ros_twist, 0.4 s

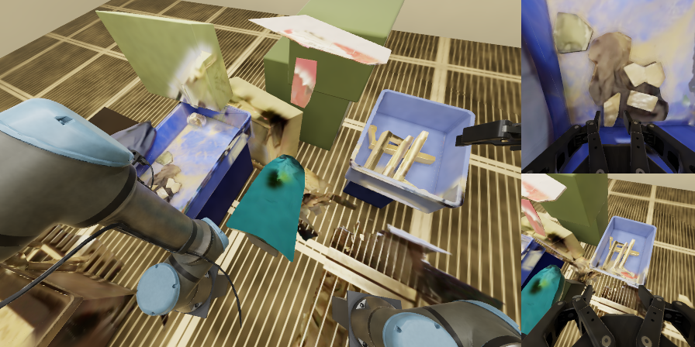R 376 -367 437, 49 -1 -87, -1 -100 0, 87. L 325 633 51, 1 2 -100, -39 -92 -3, 48. Camera 78 2 767, 47 16 -87, 17 -98 -9

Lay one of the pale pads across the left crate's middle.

right_twist: {linear: {x: 0.000, y: 0.000, z: 0.000}, angular: {x: 0.00, y: 0.00, z: 0.00}}
right_gripper: {position: 0.087}
left_twist: {linear: {x: 0.000, y: 0.001, z: -0.027}, angular: {x: 0.00, y: 0.00, z: 0.00}}
left_gripper: {position: 0.047}
